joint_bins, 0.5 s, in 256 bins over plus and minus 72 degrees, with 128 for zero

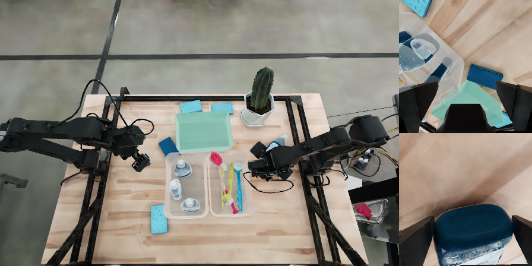R joints 8 88 36 -49 22 -37, 43 -282 22, 40 -11 -91, 64 74 19, 67. L joints 1 62 54 -63 0 -45, 0 231 171, 0 -36 -93, 70 67 -26, 79. Camera -255 13 928, 42 1 -91, 0 -100 -1

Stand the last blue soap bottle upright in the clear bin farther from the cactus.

118 116 123 132 122 114 255 128 128 128 128 128 128 255
